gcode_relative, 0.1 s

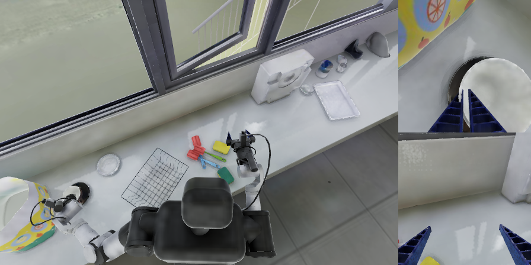R 538 -217 214, 96 15 -24, 15 -99 1, 103. L 133 802 63, 30 58 -75, 94 -30 15, 10. Camera -9 -16 1326, 44 3 -90, 2 -100 -2

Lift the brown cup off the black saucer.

T2 G91 G1 X-0.2 Y0.3 Z8.9 A0.0 B0.0 C0.0 S0.0
